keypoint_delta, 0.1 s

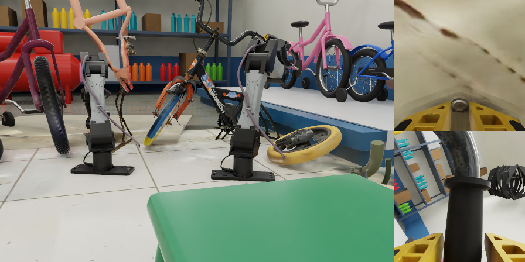R 292 -89 1531, -29 -54 79, 42 -81 -40, 35. L -451 347 1567, 5 87 48, 100 -1 -9, 14. Camera 361, 0 20 98, 100 -1 0

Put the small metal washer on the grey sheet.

R516516503524475492494532520 L501502501517502496484502500
